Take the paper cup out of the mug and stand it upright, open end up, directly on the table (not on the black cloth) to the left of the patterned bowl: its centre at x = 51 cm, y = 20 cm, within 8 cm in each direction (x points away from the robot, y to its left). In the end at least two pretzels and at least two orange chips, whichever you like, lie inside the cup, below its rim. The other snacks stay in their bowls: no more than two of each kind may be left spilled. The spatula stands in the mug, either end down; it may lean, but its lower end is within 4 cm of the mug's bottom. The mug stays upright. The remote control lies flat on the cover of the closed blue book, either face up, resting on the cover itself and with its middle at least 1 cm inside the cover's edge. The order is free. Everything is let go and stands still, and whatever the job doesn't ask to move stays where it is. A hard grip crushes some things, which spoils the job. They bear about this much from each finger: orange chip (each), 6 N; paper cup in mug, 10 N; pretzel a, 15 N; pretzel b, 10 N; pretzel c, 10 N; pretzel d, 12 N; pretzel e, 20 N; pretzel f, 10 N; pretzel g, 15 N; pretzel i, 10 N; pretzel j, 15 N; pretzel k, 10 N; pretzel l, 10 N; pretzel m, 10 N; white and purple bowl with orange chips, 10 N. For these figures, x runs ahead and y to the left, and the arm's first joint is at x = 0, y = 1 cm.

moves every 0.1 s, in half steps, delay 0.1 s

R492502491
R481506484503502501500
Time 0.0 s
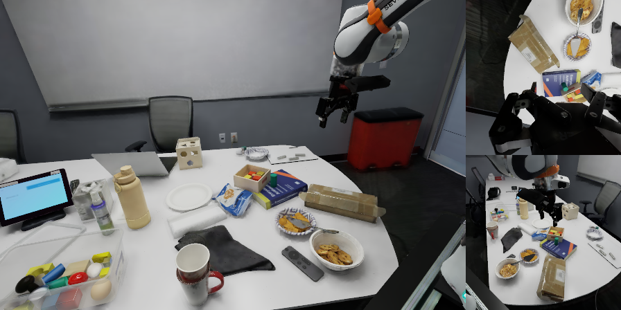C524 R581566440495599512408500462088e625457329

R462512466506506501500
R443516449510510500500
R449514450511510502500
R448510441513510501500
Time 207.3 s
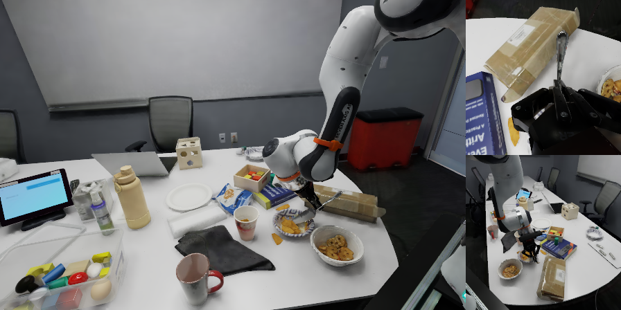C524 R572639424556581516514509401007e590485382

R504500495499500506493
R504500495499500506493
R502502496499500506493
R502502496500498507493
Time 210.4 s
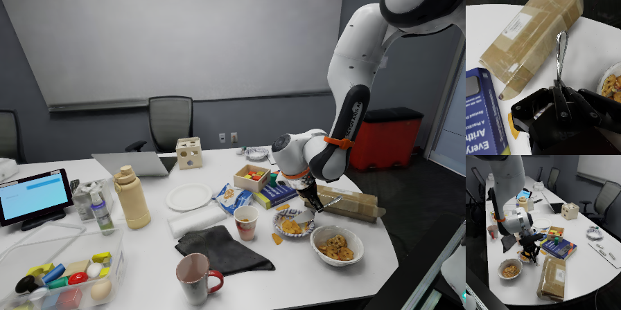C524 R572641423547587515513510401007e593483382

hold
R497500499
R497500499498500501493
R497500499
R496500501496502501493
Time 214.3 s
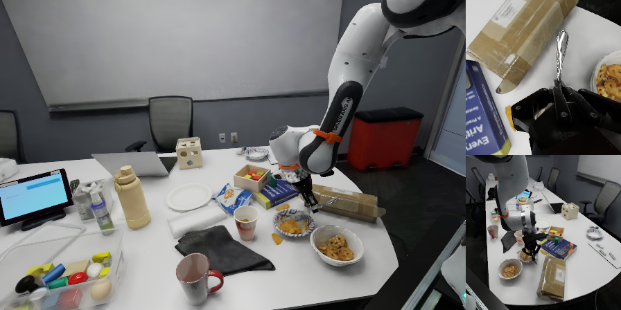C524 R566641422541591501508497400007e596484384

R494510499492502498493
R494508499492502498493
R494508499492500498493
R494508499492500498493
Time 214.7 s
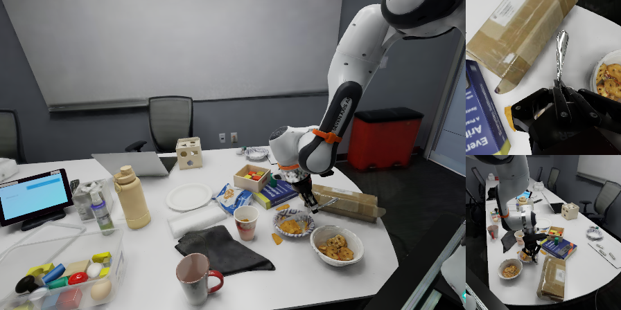C524 R566641422541591500508496400007e596484385

R494506499492500498493
R494506499493500497493
R494506499493500497493
R496506498494500499493
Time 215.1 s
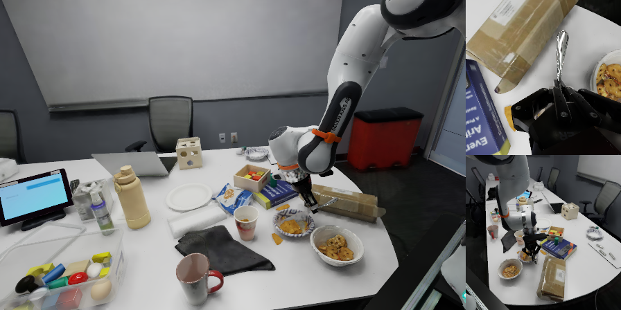C524 R566641422541591499508496400007e596485385

R496506498494500499493
R496506498494500499493
R496506498494500499493
R496506498494500499493
R496506498494500499493
R496506498494500499493
R496506501
R498504501
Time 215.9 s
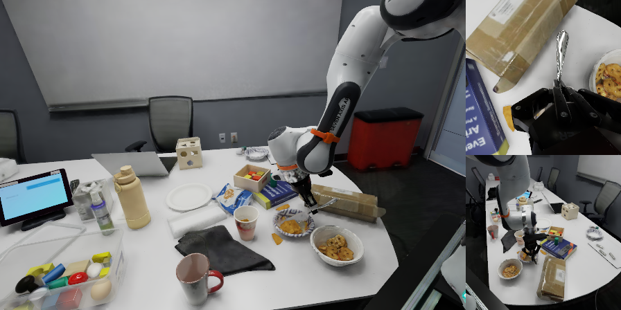C524 R566642421542591498508494401007e596485386

hold
hold
hold
hold
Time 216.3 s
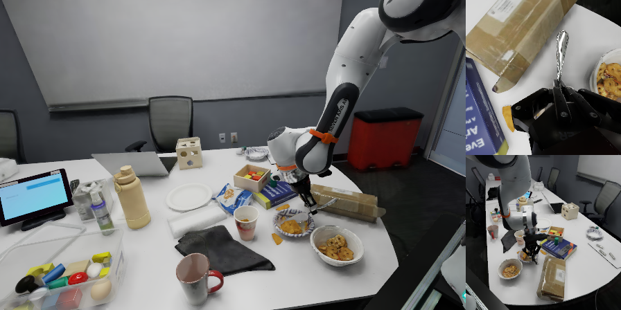C524 R566642421542591497508493401007e596486386

hold
hold
hold
hold
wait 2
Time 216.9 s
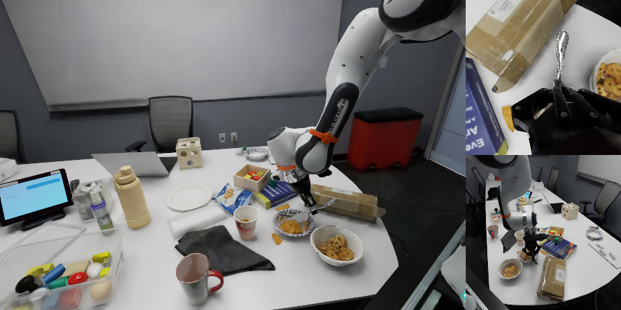C524 R566642421542591497508493401007e596486386

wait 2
R501498502
R504496502501500497493
R508496504502500496493
R511494505504500495493
R513494505507498495493
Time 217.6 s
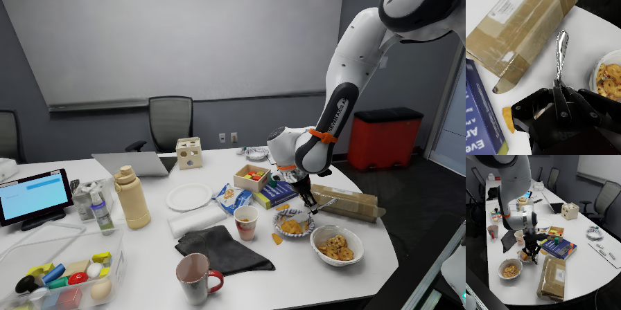C524 R566642422543590497508493401007e596486386

R515494507508498494493
R517492510510498493493
R520490511512498492493
R521490512513498491493
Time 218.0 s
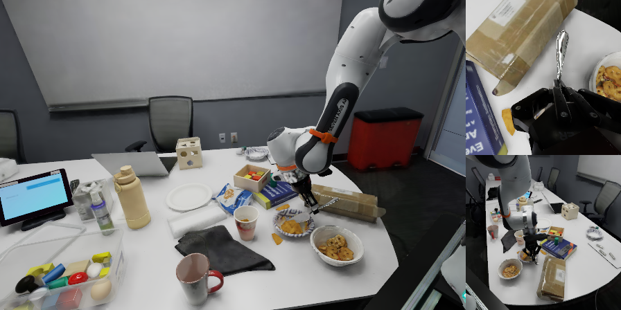C524 R568642422544590497509493401007e596486386

R521488512515498490493
R521486512515498490493
R520484511516498489493
R518482512516498489493
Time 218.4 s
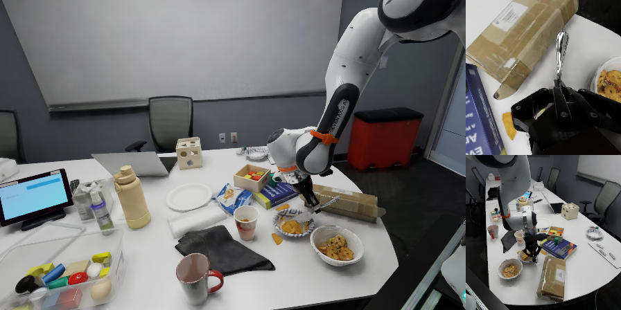C524 R570641422548588500509495401007e595486386

R518480512516498489493
R516478513516496489493
R516478513516496489493
R516478513516498489493
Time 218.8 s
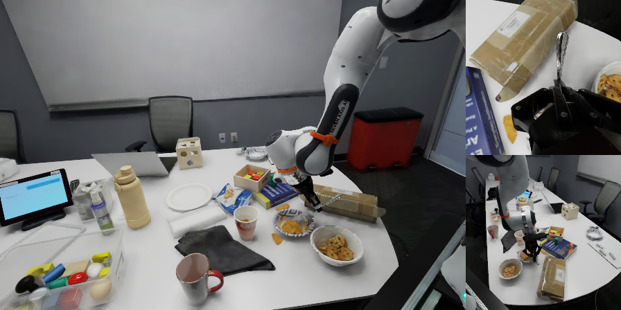C524 R571640423552586503511497401007e594485385

R513478513516498489493
R515478514518498488493
R513478515518496488493
R513478515518496488493
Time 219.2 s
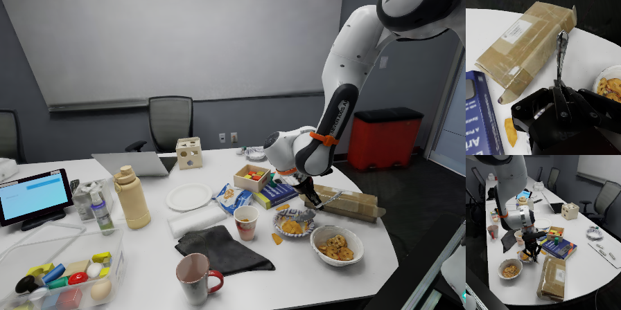C524 R573638423556583506512500401007e593485383

R511478516516496489493
R510478518516496489493
R507478522516492489493
R505478525516488489493
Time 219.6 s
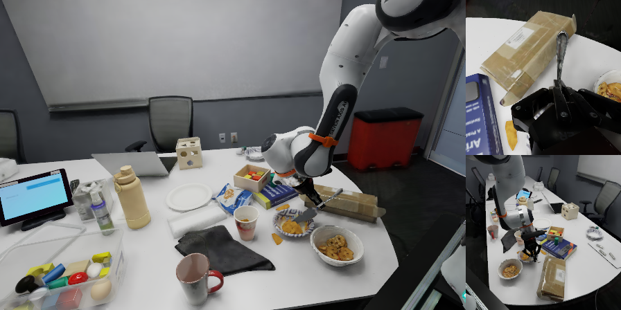C524 R574636424560579510514502401007e591485382

R502476530515484490493
R498476533515482490493
R497476534513480491493
R495476535513476491493
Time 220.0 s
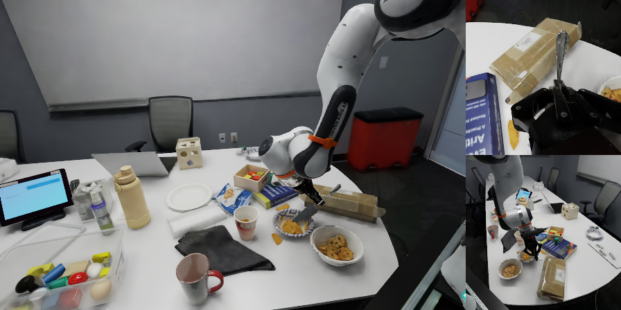C524 R574634427563576517522504402007e589485381

R495476535510474490493
R495474535510474490493
R493474536510474490493
R493474536510474490493
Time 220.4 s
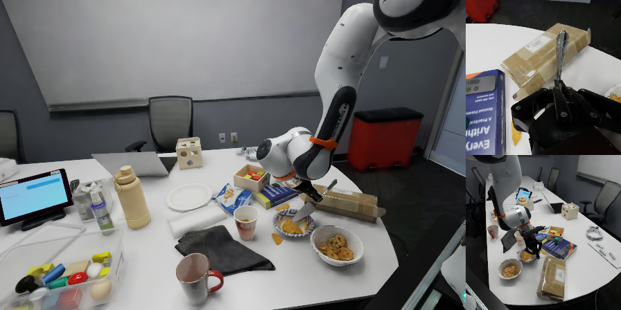C524 R573633430564573526532506406007e588485380

R495474535509474492493
R495476532509476492493
R495478528507478493493
R496478527507480493493
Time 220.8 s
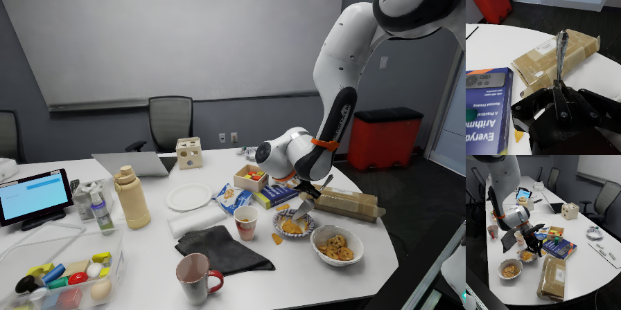C524 R572631434563570534542506409007e587485379

R495478525507480493493
R496480522507482495493
R496482519507486495493
R499482516505488497493
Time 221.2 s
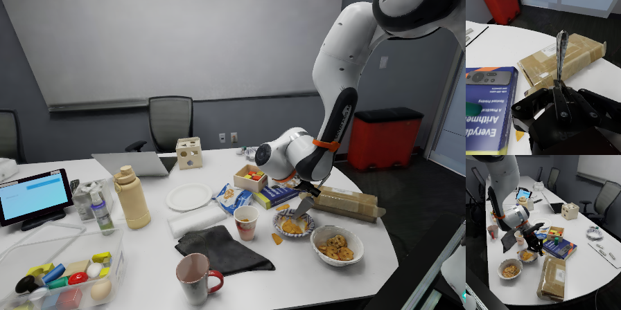C524 R571630436563568538548505412007e586485379

R499484513505490497493
R499486513506492498493
R501486512506492498493
R500488510506492498493
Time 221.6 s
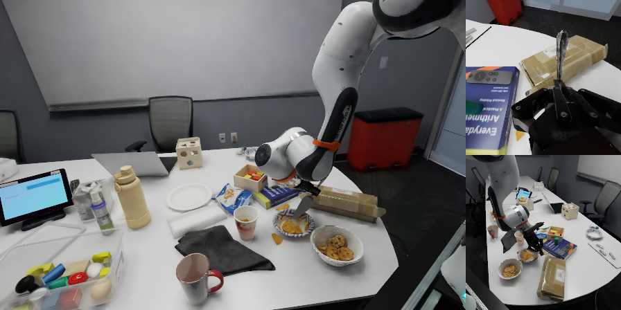C524 R571629436563567539549505413007e586484379

R500488510504494499493
R500488510504494499493
R500488510504494499493
R500488510506494501493
R498488508506494501493
R498488508506494501493
R498488508506494501493
R500490507506494501493
R501492504504496499493
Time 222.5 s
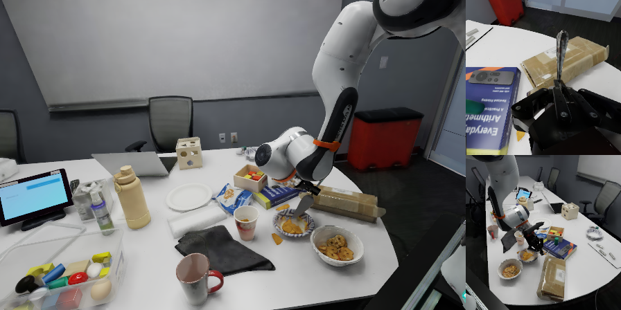C524 R571628438563566541551505414007e586484378

R502496499
R502498496
R503498498
R503498498
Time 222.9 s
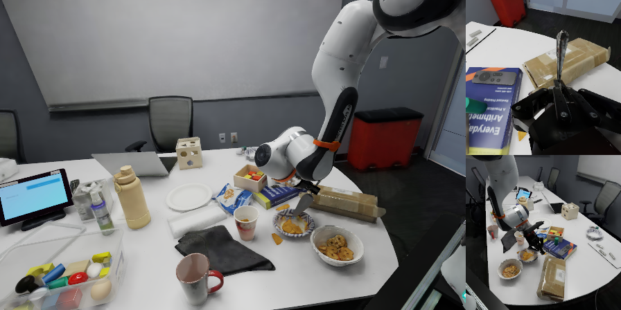C524 R570628438563566542551506414007e586484378

R503498498
R503498498
R503498498
hold
hold
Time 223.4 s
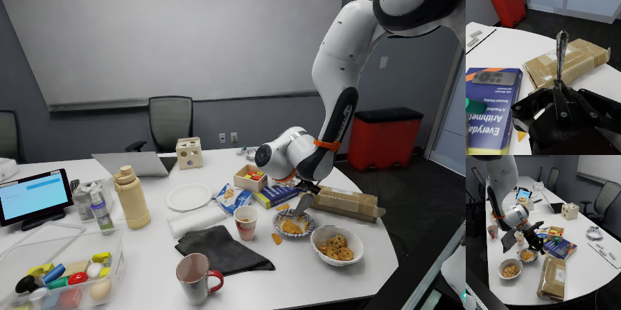C524 R571628438563566542552506414007e586484377

hold
hold
R497504499
R497504499
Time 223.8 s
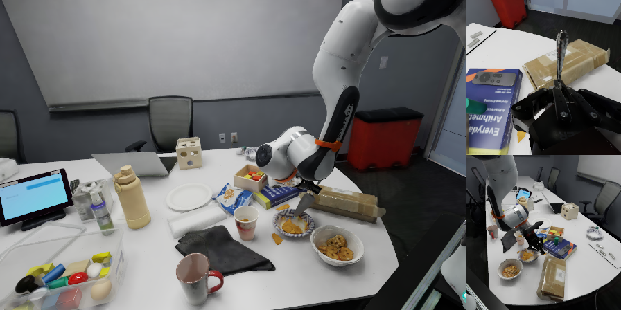C524 R571627438562566542552506415007e586483377

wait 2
R500496500
R500488500500498500493
R504470499502494499493
R506452498502490499493
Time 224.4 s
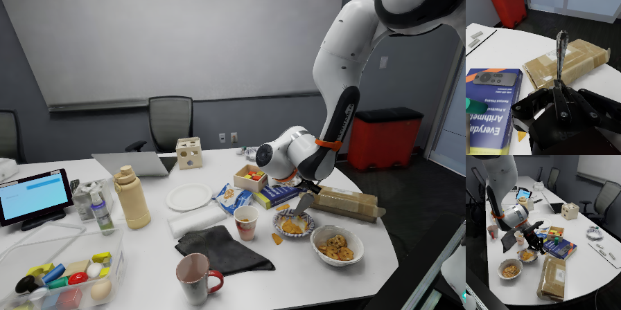C524 R571626438562566543552507415007e586482376

R512434489504484495493
R516420481503478493493
R522416468505470489493
R527416457505464489493
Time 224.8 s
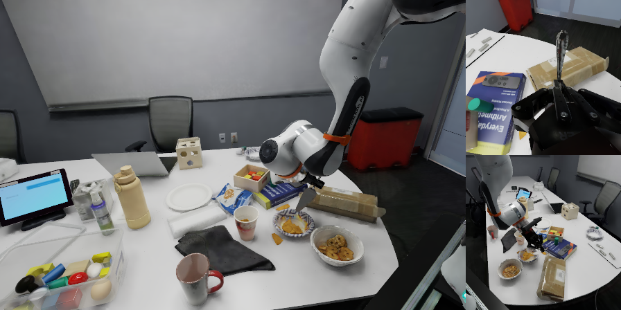C524 R572618437559563551559509420007e590476370

R530428445507458488493
R532436437508454487493
R529452432509452489493
R523462428512452492493
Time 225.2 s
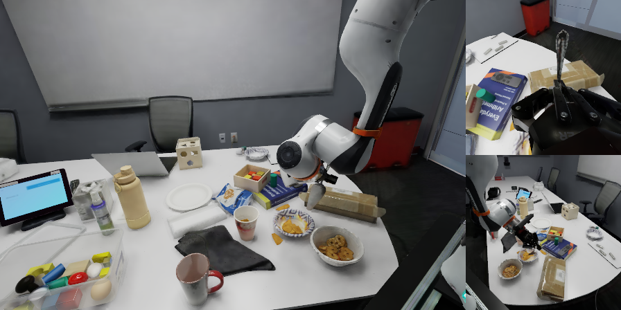C524 R576609429550557565576508435007e595468359

R516478428511452495493
R509488428511452495493
R504498434512454497493
R498502441512456497493
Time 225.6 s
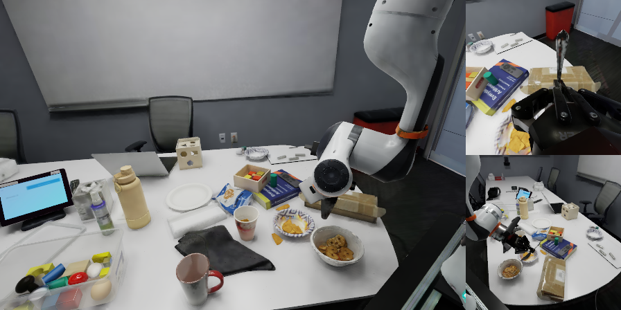C524 R579609418533553578590507457007e598464351

R494508453513464498493
R493510466513470498493
R488518482513480498493
R485528493511488498493
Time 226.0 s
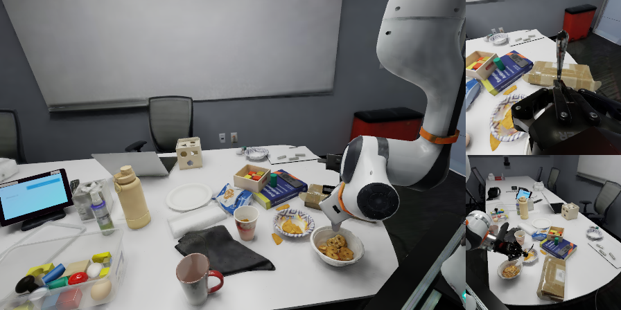C524 R581612410520550584596508473007e597464349

R483526500509494499493
R482532505506496498493
R478532507506498498493
R476530511507498500493
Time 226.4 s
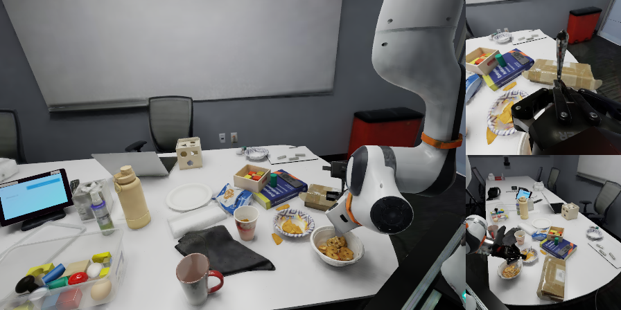C524 R581615408518549585597508475007e593466352

R476528511507500500493
R476528511506500498493
R476526511506500498493
R476526511506500498493
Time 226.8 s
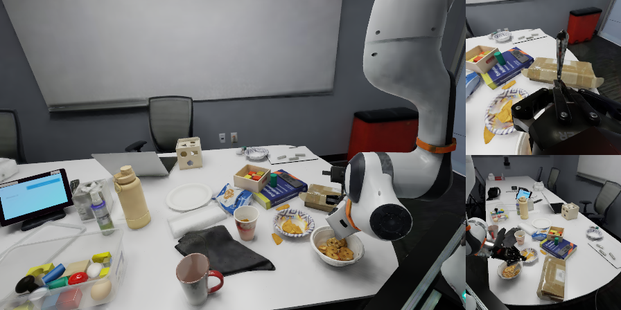C524 R581618408518548586597508475007e590469355

R476524511507500500493
R478522510
R478518510
R479514512
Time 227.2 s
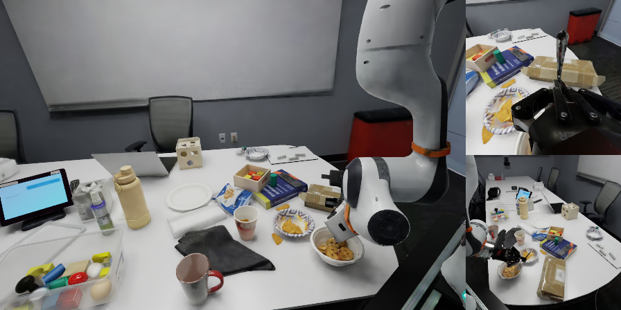C524 R581620408518548586597508475007e587471357

R479510512
R480508514
R480506514
R480506514
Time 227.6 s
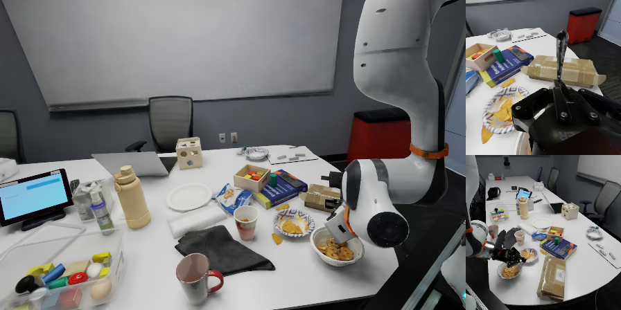C524 R581621408518548586597508475007e586471358

R480506514
R480506514
R482506512
R482506512
R484506509
R486506507
R487504506
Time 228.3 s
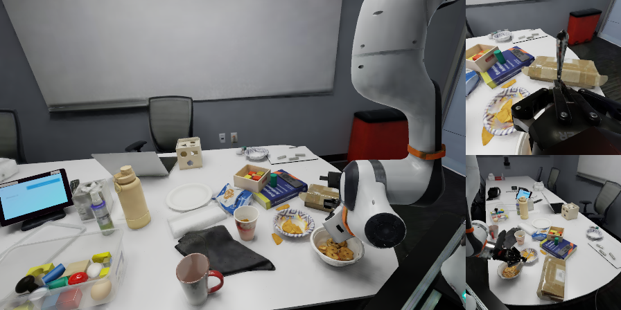C524 R580621408518547587597508475007e586472358

R487504506
R487504506
R487504506
R487504506
R487504506
R488504503
R491504501
